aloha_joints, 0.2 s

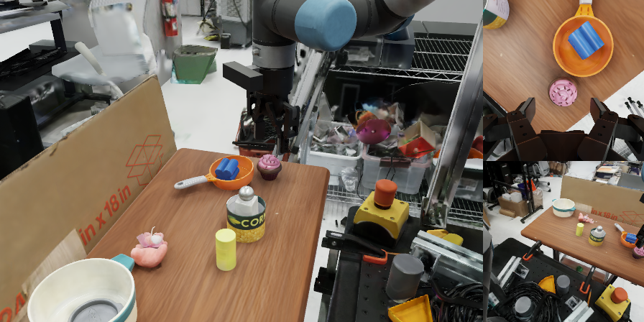R joints -219 -70 108 -127 -90 -92, 513 -245 85, 0 0 -100, 80 -60 0, 68. Camera 305 454 461, 31 -81 -50, -93 -36 0
[-3.823, -1.229, 1.883, -2.223, -1.575, -1.609, 0.80]

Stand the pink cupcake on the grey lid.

[-3.821, -1.160, 1.920, -2.329, -1.574, -1.609, 0.80]
